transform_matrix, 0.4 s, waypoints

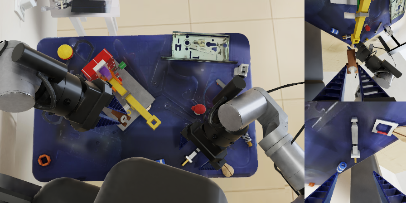R 210 -98 74, -39 23 -89, -50 -87 0, 77. L 239 107 292, 4 -60 -80, 92 -29 26, 26. Camera 138 -1 1166, 18 5 -98, 28 -96 0
right matrix: 0.774 -0.500 -0.388 0.210 -0.447 -0.866 0.225 -0.098 -0.449 -0.001 -0.894 0.074; gripper: 0.077
left matrix: 0.391 0.920 0.038 0.239 0.747 -0.292 -0.597 0.107 -0.538 0.262 -0.801 0.292; gripper: 0.026

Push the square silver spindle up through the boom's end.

right matrix: 0.771 -0.499 -0.396 0.187 -0.445 -0.867 0.225 -0.086 -0.456 0.003 -0.890 0.028; gripper: 0.023
left matrix: 0.391 0.920 0.039 0.239 0.747 -0.292 -0.597 0.107 -0.538 0.262 -0.801 0.292; gripper: 0.000
